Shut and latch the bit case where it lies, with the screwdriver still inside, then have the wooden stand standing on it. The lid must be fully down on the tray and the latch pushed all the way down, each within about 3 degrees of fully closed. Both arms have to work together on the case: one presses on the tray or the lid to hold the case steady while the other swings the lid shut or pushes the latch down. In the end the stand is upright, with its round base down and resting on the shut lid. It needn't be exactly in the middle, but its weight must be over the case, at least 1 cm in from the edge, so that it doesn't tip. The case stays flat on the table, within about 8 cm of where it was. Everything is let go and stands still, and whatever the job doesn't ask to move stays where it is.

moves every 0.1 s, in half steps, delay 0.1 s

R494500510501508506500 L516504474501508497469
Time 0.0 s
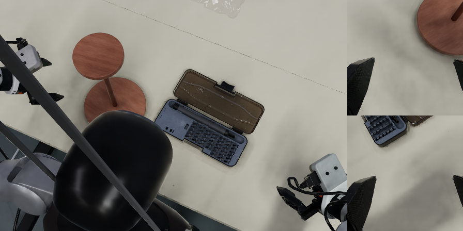C569 R562715298452567557584516551084e553683237 L438720354571565527538497407084e408687294

R486500518502514513500 L533506448501516497469
R479498526502520517500 L545504433505524496482
R482496522503514514500 L536496456505518497500
R482496522503514514495 L539498456506516495473
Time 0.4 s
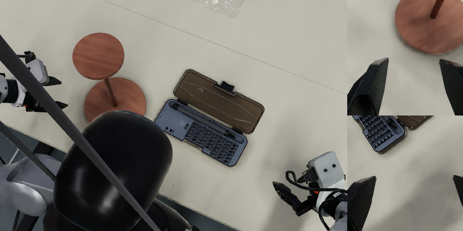C569 R560716301453564561587523543084e552685237 L444722345575564519528496404054e408688289

R483496524503516514495 L543502448506516495473
R477496527502518517500 L551506435504520494486
R483494520502514513500 L539502452503516496500
R481496520503514514500 L542504455504512494484
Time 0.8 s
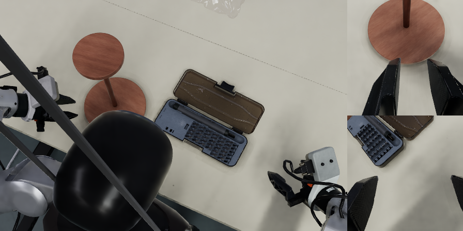C569 R558716305455560566589529534080e551688238 L451722336579560514519497402028e408689283

R480496523503516516500 L550508448503508492484
R477496527503518519500 L559510440502508490492
R482494518502514513500 L545506456502508495500
R482496518502514513494 L549506458503506492495
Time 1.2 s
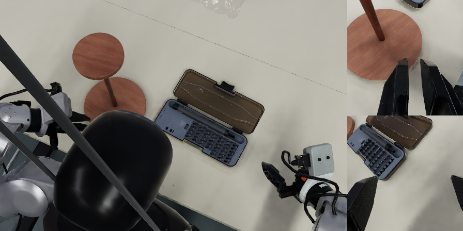C569 R555716308458555572590537524080e550691240 L460723328582556512516498401013e410691277

R479496521503516514494 L558508454502502490495
R476496528502518517500 L567510442501502488500
R480496519502512513500 L552506457501502493500
R479498517500512513500 L558504463501500493500
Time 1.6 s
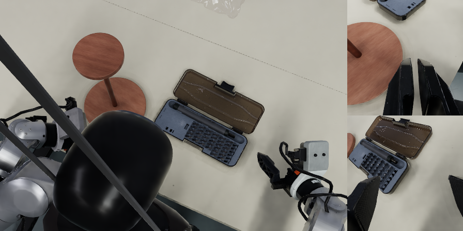C569 R553716312461552577589544515075e547696242 L469724321585551513516499401007e412693272

R479498521501514515500 L568504467501496493500
R475496526503516519500 L582506462498494492500
R481496516502512513500 L561504470499498494500
R479498517501512511495e487516511 L562500490497494499492
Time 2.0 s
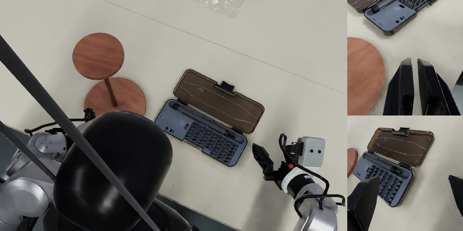C569 R550716316465548581585552506075e544701246 L480725317586547517520499402007e415697273

R477498520502514513495e485518514 L570496510496488502492
R469494527504514518500 L577494516494484505500e525548583
R474494519503508514500 L552502501492488506500e498514588
R480494514501506511500 L539506494487494509500e500504587
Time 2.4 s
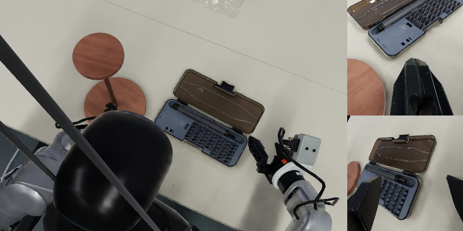C569 R548716320471545585581558497070e541704249 L490724323583550526528502404000e419703282

R481496511500506509500 L538502499487492504500
R478496513502506508500e492506502 L536500505491492504500
R481496511501504506500e498500492 L525506501492494506500
R478494513504500507500 L521504501495496507500
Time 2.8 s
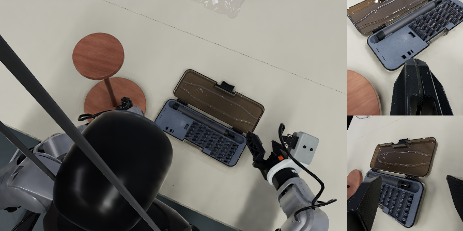C569 R547716321475545586579561491070e539706251 L496723325580553529535499406000e423706293

R478496513504500507500 L518502500496498506500
R478496511504500507500 L517504498495498504500e523508524
R480496510503498505500e504496489 L515502499e517502525
R482494509503498505500e509492487 L517502498496500502500
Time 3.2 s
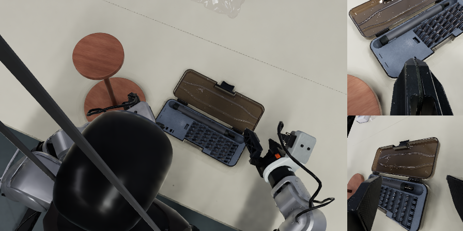C569 R547716322476543587577563489070e538706250 L498723327578555531538499407000e429708297

R480496510503498505500 L518500500497500504500
R480496510504498507500 L514500497
R485496505 L508502494
R484498503 L505500493e497496508
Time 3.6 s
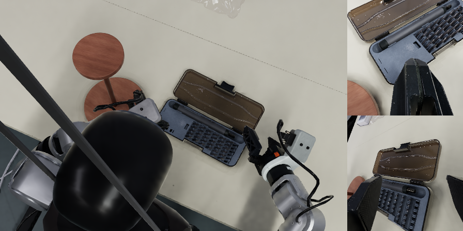C569 R546716323477543588576564489070e539706249 L500723328576557531539499408000e432709300

R484498503 L505498493e497496508
R484498503 L507496492
R487498502 L509496491
R492498502 L505498493
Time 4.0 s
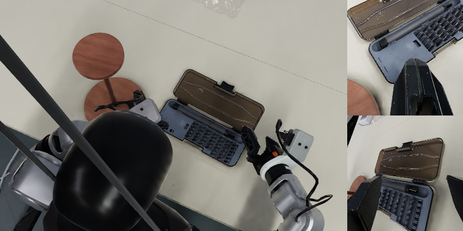C569 R545716323475542587575566490070e539706249 L500724328576557530538498408000e431708300

R496498500 L505498496
L504498498
L502498499
hold
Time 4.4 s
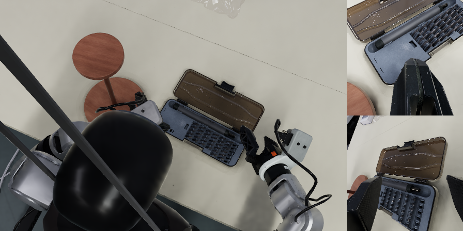C569 R544716323475542587575566490070e539706249 L501723327577557530537498407000e432709301

hold
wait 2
R503518514 L515514513496496506500
R505536529500498500500 L532530524494492514500
R513554536 L533544522491490518500
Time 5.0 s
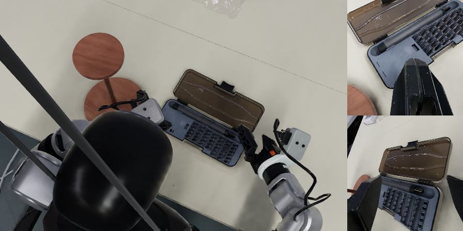C569 R543717326473540588574567493070e539706250 L504723329576557531539498408000e434709302

R512552534 L518550514493492517500
R510538524 L506538508495496512500e505496515
R508532516 L502530504e486492512
R506528513 L497526495
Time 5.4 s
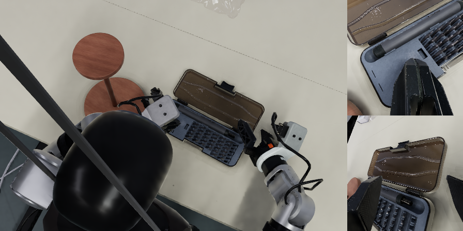C569 R544724330473541587574567492070e539706253 L506730332569564532543499409000e439710304

R505522511 L496522493
R504516509 L495520494
R505512506 L491520495
R504512505 L488524493
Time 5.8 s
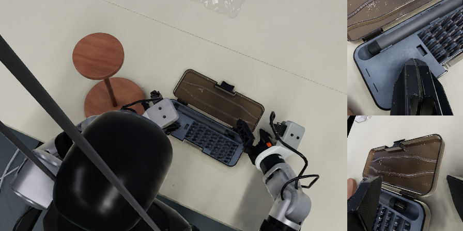C569 R544727331473541587574567492070e539707254 L506732331572562532542498409000e436709304

R504512505 L485528492498500505500
R503512505 L482532491497500508500
R503510505 L480534492495500509500
R504510503 L480532492495498512500
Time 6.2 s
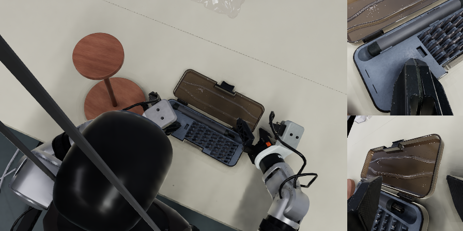C569 R544728332473540588574567493070e538707254 L507732331574559533542498409000e434709303

R504510500 L481530494495498512500
R504510498 L479530494495498513500
R504510498 L480530492495500513500
R504510498496500495500 L479530493495500513500
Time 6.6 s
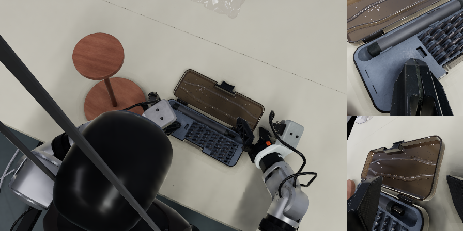C569 R544728333473539588574567493070e538707254 L507732331574558534543498410000e434709303

R503510496 L479530493494500514500
R503508496 L479530494494500514500
R501506497 L480532492494500514500
R501506497 L479532490494500514500
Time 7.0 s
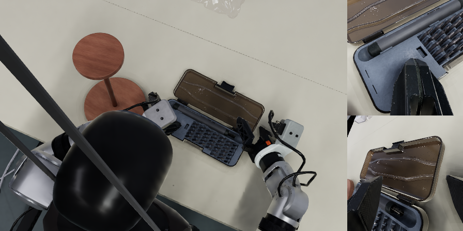C569 R545728333473540588575566493069e538707255 L507732331574558534543498410000e434709303

R497504504 L474540488494500514500
R493502512 L469550486493500512500
R488500517 L471548490495498513500
R486500518 L471546490495498516500
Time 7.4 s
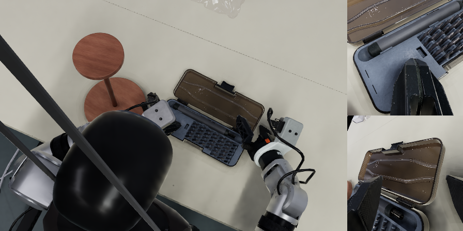C569 R544728335474541587576565492069e538707256 L507732331576555534542498409000e433708303

R488498517501494493500 L471546490492498520500
R489498514504490485500 L471546490492498520500
R487488511507486479495 L470546488490500521500
R487478509510484475495 L470546488490500521500
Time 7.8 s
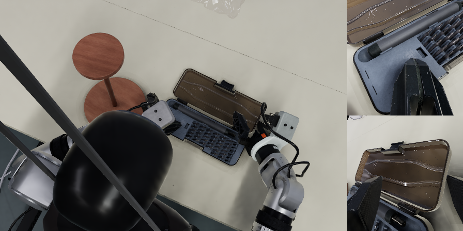C569 R543729337475544586581559494068e539707257 L507732332576555535543498410000e432708302

R485466505513482471495 L470546488490500521500
R484456503516480470500 L470546488490500521500
R480452496517478467500 L470546488490500521500
R477450489519476466500 L470546488490498521500
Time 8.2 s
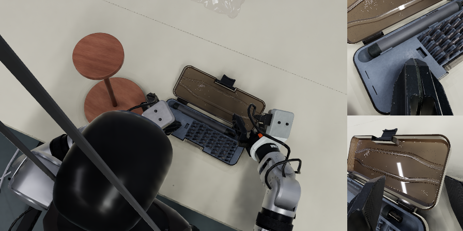C569 R542726335476546585591542503064e541705255 L507732332576555535543498410000e432708302

R473452482518476464495 L468546489490498521500
R472454478518476464495 L470546488492500520500
R468460471518476464500 L470546488492500520500
R466464468519476466500 L470546488492500520500
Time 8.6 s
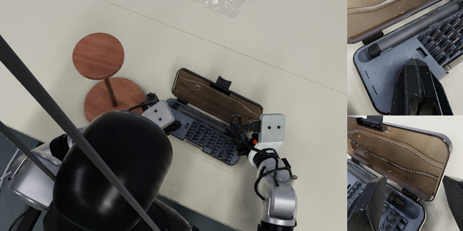C569 R540721330476546585597520516060e542703248 L507732332576555535543498410000e433708303

R465468466516482479500 L481518494490500521500
R467472465511488490500 L492492497490500521500
R487488469507494496500 L479486488489500519500
R508502471507498496500 L470478484494500510500
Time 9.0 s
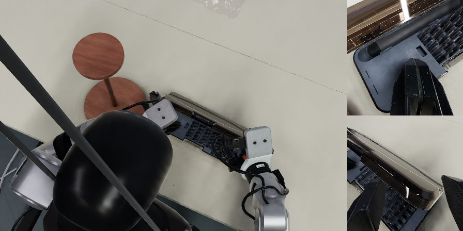C569 R534720323473545585596512524059e541701240 L506732331571563532542498409000e435709303

R520512472508498498500 L461476484
R523520469505500497500 L454484478
R518518464505500497500 L451488477
R514514460507500496500 L455484477e445476492
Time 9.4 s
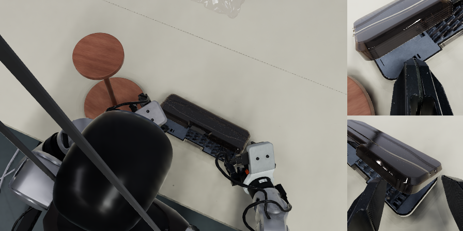C569 R537725316472545585596512525059e539699233 L498729327569564532543498410000e432708301

R509504451507500496500 L470480484500498500500e467480505
R506496444506500495500 L486474489497496499500
R473486469501498493481 L498476492496496500500
R443476497499496489481 L495484494497496504500
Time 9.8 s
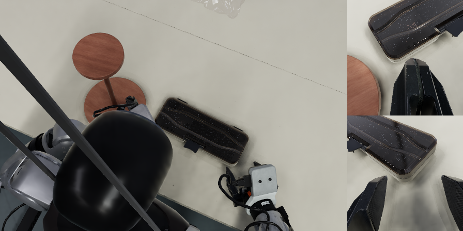C569 R536727307474545585596511524050e535697226 L494725326569564534545498411000e428706301

R442480509498496492491 L493492495e495490518
R437486513495498494479 L508502507e494484532
R432488520492500493479 L528508520495498503500
R421486525491498491489 L539512525494496501500
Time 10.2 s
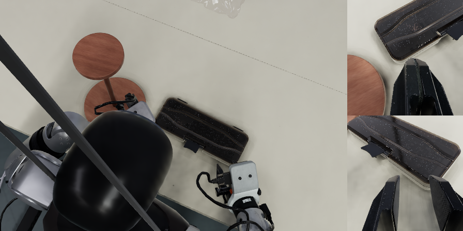C569 R526724310476549584597506524022e534699228 L496723328568565535546500411000e430706306

R419490522489498492479 L535518525495496503500e524492535
R426494516488498493480 L528520526495496504500e515486535
R434498510488498495493 L526516525497496504500
R442500504489496496500 L523512520
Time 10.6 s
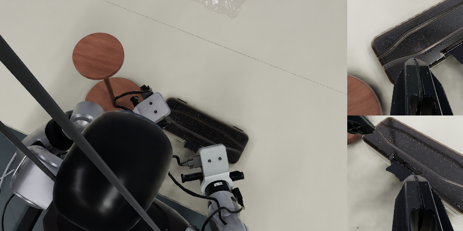C569 R515722316481554582598501522000e533706238 L502725332567566534547499412000e435705311

R453502501492496502500 L514510515
R469500495495496504500 L508516512
R482500495 L506520508498496501500
R489496496 L504520509
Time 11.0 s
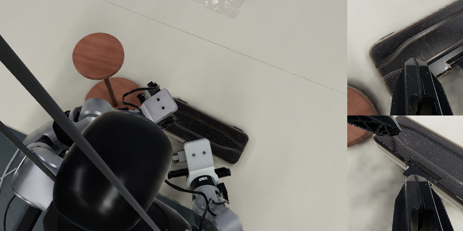C569 R511723316481557580597501522000e533708244 L504727334566567535548499412000e437705312

R489494496 L498520505
R490494498e516492501 L494518501
R490494498e519490502 L491516500
R491494500 L487520497
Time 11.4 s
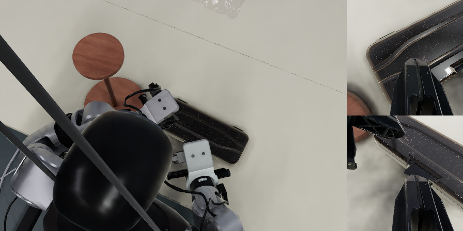C569 R510722316480557580597501524000e534707244 L505729334567565536549497413000e436705312

R496500500 L485524496
L485524496499500507500
L485522496497500508500
L485522496497500508500
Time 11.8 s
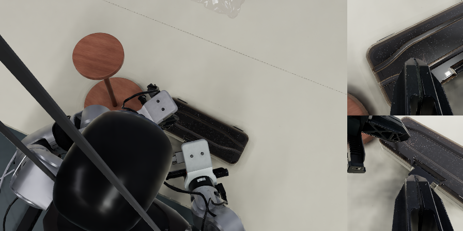C569 R509722316479556580597502524000e535707244 L505729334568563537549497413000e435705311

L485522496495500509500
L485522496496500511500
L485522496496500511500
L485522496496500511500
